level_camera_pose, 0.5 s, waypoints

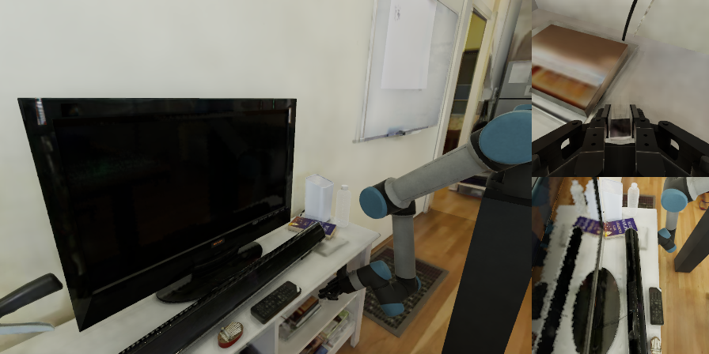R 252 831 942, -72 63 27, 35 0 94, 21. Camera 868, 0 29 96, 100 0 0
R563708485428563527535500594021

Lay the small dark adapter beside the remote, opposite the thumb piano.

R573681445442563551565500576000
